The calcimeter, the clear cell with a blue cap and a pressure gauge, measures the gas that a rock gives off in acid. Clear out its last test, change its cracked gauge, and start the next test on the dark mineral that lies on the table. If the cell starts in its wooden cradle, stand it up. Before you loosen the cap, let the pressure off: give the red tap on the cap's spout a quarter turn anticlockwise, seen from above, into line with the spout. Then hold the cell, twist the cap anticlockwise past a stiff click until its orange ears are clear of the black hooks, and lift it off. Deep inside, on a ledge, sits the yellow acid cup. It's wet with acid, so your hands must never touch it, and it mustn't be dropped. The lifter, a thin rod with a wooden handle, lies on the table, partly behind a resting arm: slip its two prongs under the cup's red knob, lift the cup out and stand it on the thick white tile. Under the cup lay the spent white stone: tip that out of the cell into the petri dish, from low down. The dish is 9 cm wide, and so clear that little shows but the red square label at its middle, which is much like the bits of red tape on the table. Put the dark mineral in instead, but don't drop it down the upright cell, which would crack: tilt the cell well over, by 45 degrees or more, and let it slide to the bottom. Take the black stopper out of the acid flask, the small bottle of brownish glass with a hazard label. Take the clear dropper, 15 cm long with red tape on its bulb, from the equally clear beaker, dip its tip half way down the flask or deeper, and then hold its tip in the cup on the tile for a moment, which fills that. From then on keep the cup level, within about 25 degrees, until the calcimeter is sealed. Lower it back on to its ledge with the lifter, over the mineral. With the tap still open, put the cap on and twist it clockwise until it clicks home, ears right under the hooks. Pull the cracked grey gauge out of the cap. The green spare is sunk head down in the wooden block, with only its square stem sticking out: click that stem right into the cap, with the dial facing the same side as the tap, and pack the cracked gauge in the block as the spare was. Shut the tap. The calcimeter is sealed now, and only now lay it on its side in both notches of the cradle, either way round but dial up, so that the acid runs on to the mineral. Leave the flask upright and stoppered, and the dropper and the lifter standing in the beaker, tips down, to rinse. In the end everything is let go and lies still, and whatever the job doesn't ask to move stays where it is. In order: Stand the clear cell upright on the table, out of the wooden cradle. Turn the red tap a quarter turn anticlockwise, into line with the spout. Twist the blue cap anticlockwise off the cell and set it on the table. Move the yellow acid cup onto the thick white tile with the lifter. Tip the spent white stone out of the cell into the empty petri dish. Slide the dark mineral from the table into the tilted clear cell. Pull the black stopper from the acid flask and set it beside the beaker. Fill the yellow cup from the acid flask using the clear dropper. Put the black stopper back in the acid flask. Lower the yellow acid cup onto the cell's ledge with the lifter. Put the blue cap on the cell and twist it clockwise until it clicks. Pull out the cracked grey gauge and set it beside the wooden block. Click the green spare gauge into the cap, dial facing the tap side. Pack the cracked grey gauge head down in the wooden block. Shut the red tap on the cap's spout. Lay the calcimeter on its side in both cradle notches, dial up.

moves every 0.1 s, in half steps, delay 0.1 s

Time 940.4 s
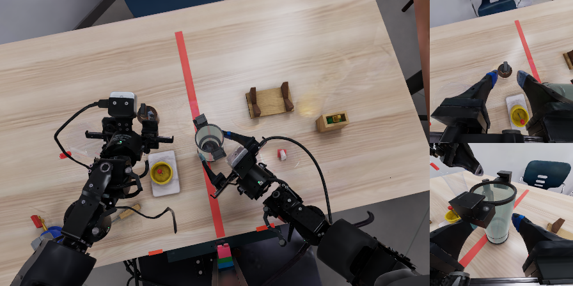C578 R496675290428522566567498574060e563627228 L462667304503567574600500495037e440619216

R495504491 L495506497
R496504493 L495506497
R498502494 L495504497
R499502496 L497504499
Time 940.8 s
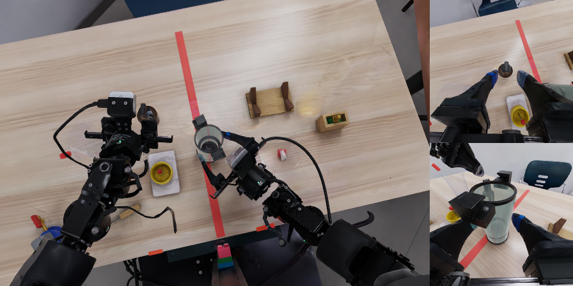C578 R496675290428521566567499574060e563627228 L461667303503568574600500496037e440619216

R499504496
R501504497
hold
hold
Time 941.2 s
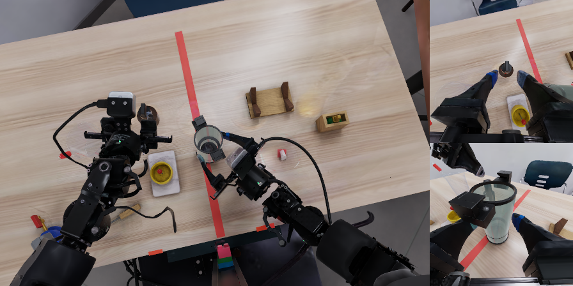C578 R496676289427521565567499574060e563627228 L461667303503568573600500496037e440619216

hold
R500502500499500498524 L501512510500498500500
R500502500499500498524 L502526518500496500500
R531490473500500500521 L502532525502494499496
R564480445 L501536523500494500500
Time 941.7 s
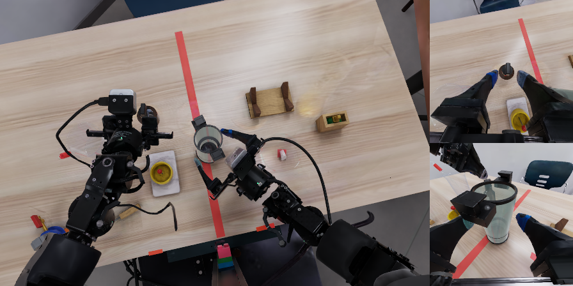C578 R496675288427521565566500575081e564627228 L461670306501568573600500499037e442620218

R558474445501498496500 L501524515
R530462469503496497500 L501512508
R503424478509488501500 L501504504
R498404469510482499500 L504500501
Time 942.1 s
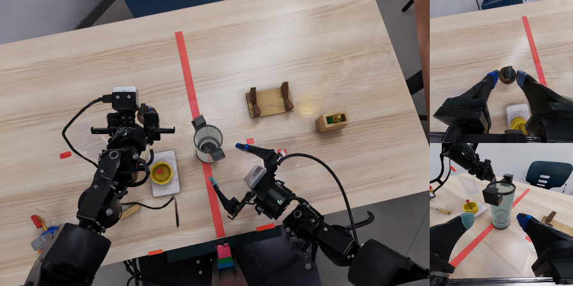C578 R503667278424521561562499578083e577622221 L460674309499569573600500502034e445621221

R479402469507474508500
R456402470504466520500
R436446458503464514500
R422484448504466505500
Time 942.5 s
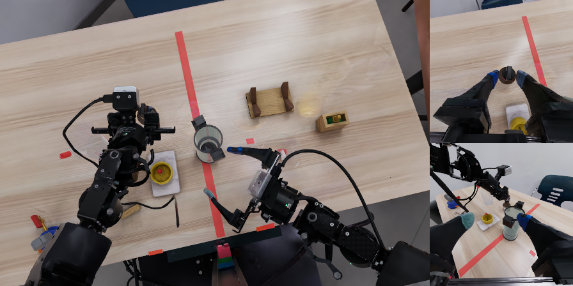C578 R498653271413514547547500588083e583618222 L461674309499569573600500502034e445621222

R448504463500480500500 L502500499502500499466
R485504492 L500500500502500499466
R504504505 L500500500500500500480
R504502505 L500502500500500500492
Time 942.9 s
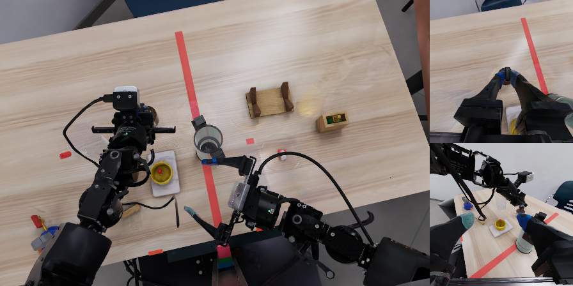C578 R489651265407512535535501594083e580620223 L461674309499568574600500501010e445621222

R502502506 L500500500500500500492
R504502505 L500500500500500500492
R502500506
R501500504
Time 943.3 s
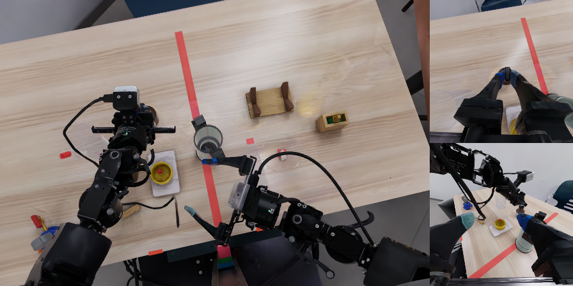C578 R490652265407513535536500593083e580620224 L461674309499568574600500501010e445621221

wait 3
L500490500
L500480500
L500468500
L498462501
L484470476
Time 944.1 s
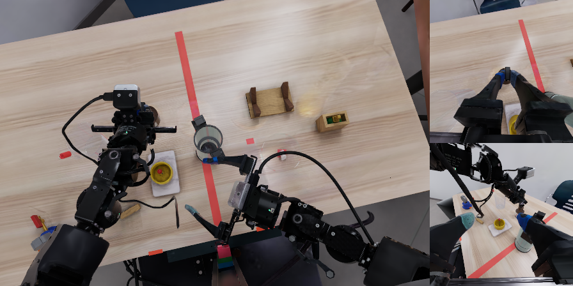C578 R490652265407513535536500593083e580620224 L462671308500568573600500500010e443620220

L469478451
L462492443
L473502444
L475508443
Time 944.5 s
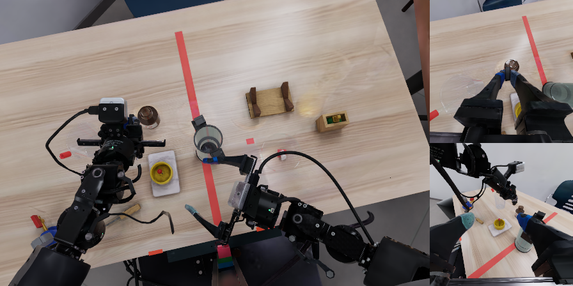C578 R490652265407513535536500593083e580620224 L457668300500568573600500500010e438618212

L472518434
L472522435
L473524437
L471526438
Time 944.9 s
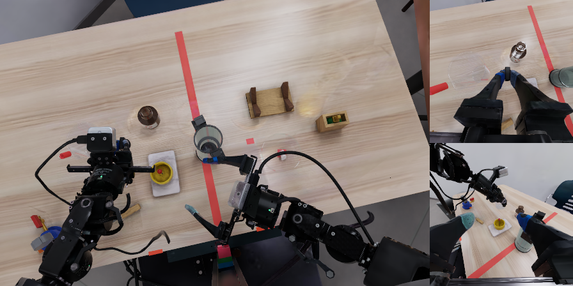C578 R490652265407513535536500593083e580620224 L451672287500568574600500501010e434614203

L470528441
L472530446
L472530453
L473524463e505496477
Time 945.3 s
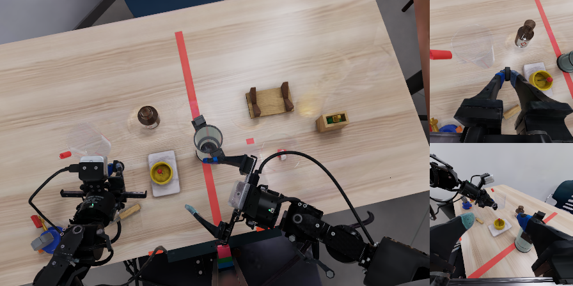C578 R490652265407513535536500593083e580620224 L447678275501567574600499500010e433611195

L482524477e510508486
L488526489
L496526495
L494520496
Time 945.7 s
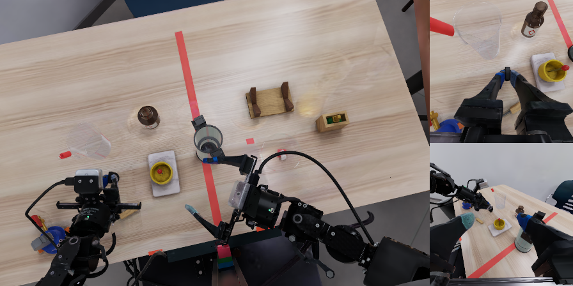C578 R490652265407513535536500593083e580620224 L444682271500568573600500501010e434612193

L495516497
L498510501
L501510502
L501512502
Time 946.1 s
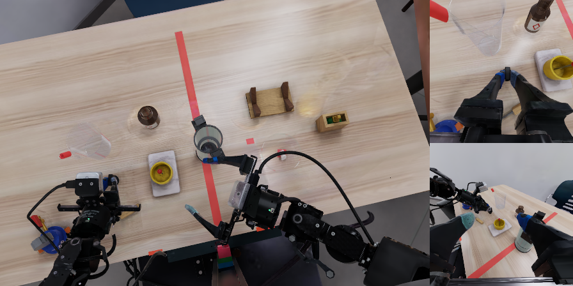C578 R490652265407513535536500593083e580620224 L443685271499568573600500501010e435613194

L501516502
L499512503
L501506502
hold
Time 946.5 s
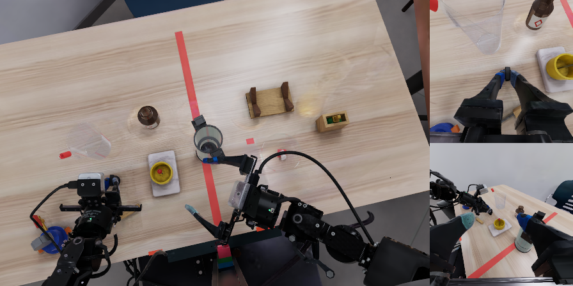C578 R490652265407513535536500593083e580620224 L443687271499568573600500501010e436615194

hold
hold
L501502502500498500526
L500502500500498500526
L500500500500500500520
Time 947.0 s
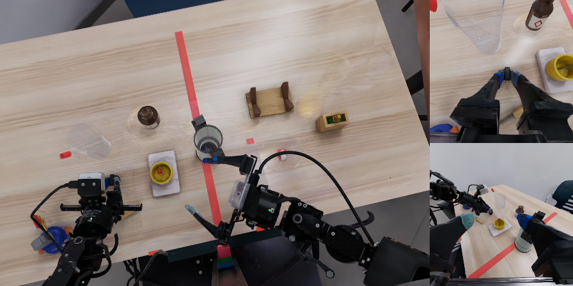C578 R490652265407513535536500593083e580620224 L444688271499568574600499501031e436615194

hold
hold
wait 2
L493462492505498496500
L489424485511498494500
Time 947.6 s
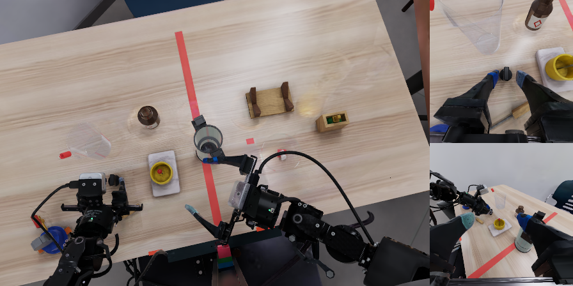C578 R490652265407513535536500593083e580620224 L444687270500568574600499501034e436614194

L465420497527496487500
L452436514543496477500
L437456513544492475500
L430460511542490475500
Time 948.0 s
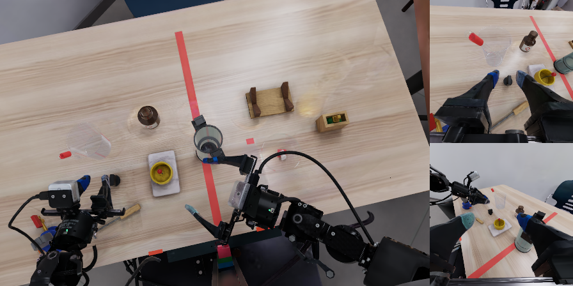C578 R490652265407513535536500593083e580620224 L437673271506549587599486502034e432608190

L430458513542490475500
L430456517544488475500
L453474511527492485500
L478494503507496496500
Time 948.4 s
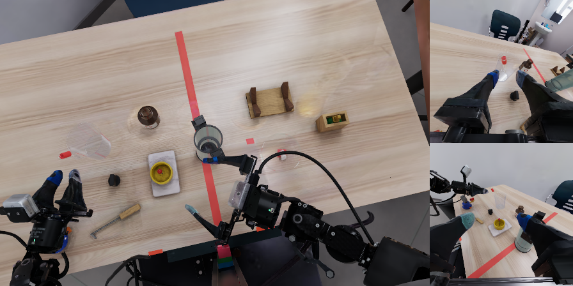C578 R490652265407513535536500593083e580620224 L425665273507522597595468501034e434612192

L496498501
hold
L499496503
L499496503
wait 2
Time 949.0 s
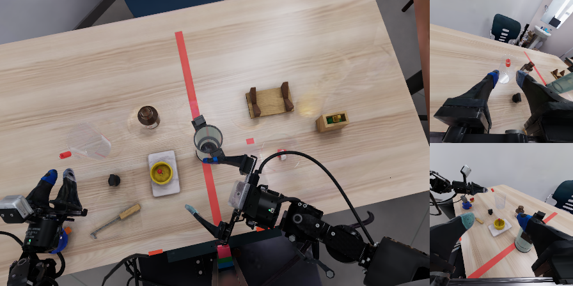C578 R490652265407513535536500593083e580620224 L424665274506521598595468501034e435612193

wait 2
L503502514
L504504524
L504506524
L502508518
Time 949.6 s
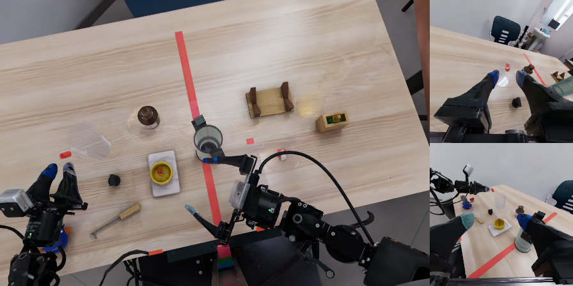C578 R490652265407513535536500593083e580620224 L424664278505519598594467501034e435614195

L503508514
L506508513
L506508513
L506510513
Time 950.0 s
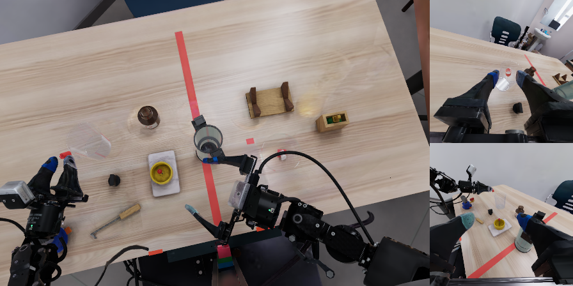C578 R490652265407513535536500593083e580620224 L424664280505519598594467501034e436615197

L503508508
L503508503
L505508503
L506508500500500500495e494496508
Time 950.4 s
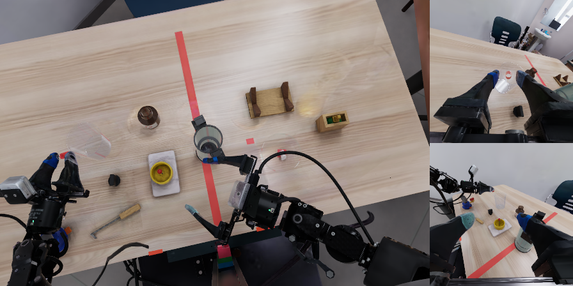C578 R490652265407513535536500593083e580620224 L424665282505519598595467501034e436616199

L504508499500500500495e494496506
L501508497498502501492
L495502497499500503492
L499502496499500503492
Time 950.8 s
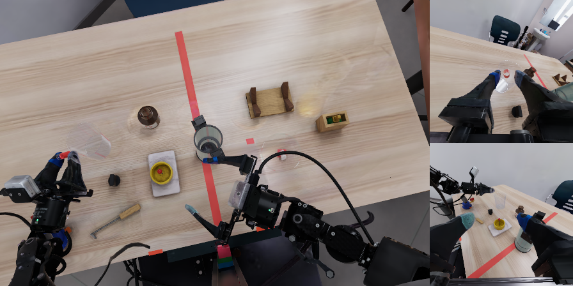C578 R490652265407513535536500593083e580620224 L425666283506519598594466501026e436616200

L499500498498500501492
L500500500500500500492
L502502499500500500492
L502502499500500500493
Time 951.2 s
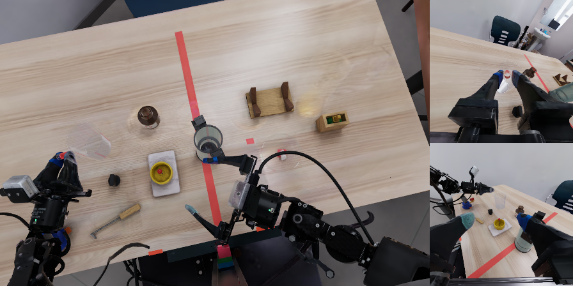C578 R490652265407513535536500593083e580620224 L425665283506519598594467501015e435615199

L499500498500500500494
L500500500500500500495
L500500500500500500495
L500502500500500500495
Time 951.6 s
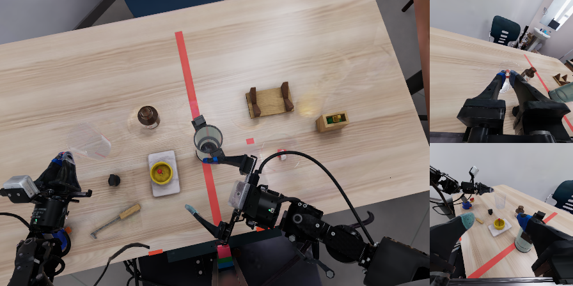C578 R490652265407513535536500593083e580620224 L425665283506519598594467501005e435615199

hold
hold
L499502498498500501506
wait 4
L504482507491500505500
L508466512485500511500
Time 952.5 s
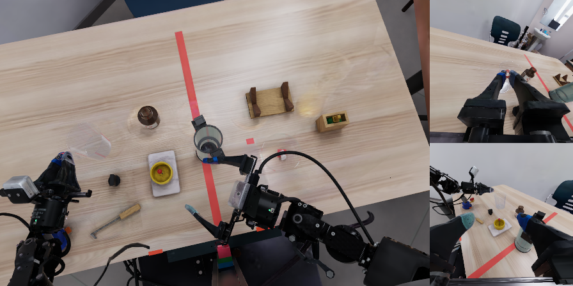C578 R490652265407513535536500593083e580620224 L425665283505522597595468503005e434613198

L511448513484502514500
L513438515487502511500
L513420515487504511500
L513408515487504511500
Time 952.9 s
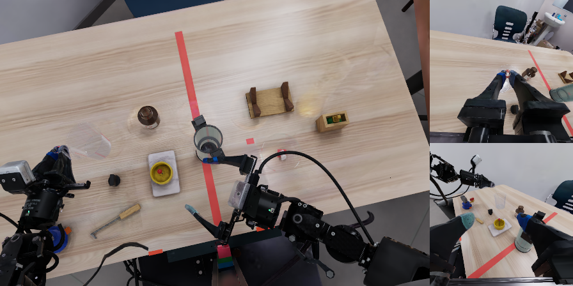C578 R490652265407513535536500593083e580620224 L426657284502534594597477506005e429605195

L516400516489504512500
L520402515491506511500
L539428527494514508500e492476501
L556450541496522508500e506524506
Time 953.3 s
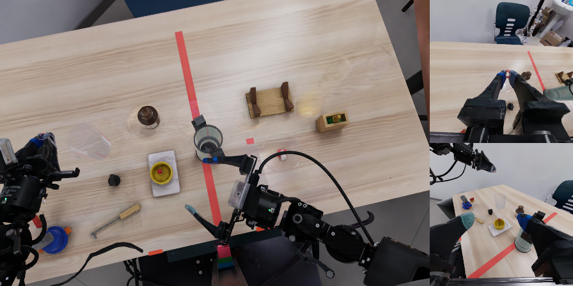C578 R490652265407513535536500593083e580620224 L427640287501543590599486506005e423592194

L555466539501518502500
L556472541502518506500
L564486540496522508500
L570494538493522504500
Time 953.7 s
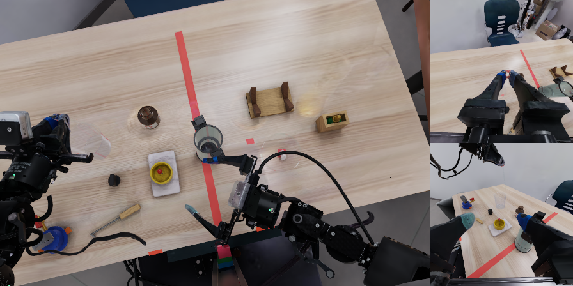C578 R490652265407513535536500593083e580620224 L439636294511549587599492492005e424598198

L566498539494520506500
L566506539494520508500
L562512534494520506500
L537506522497512503500
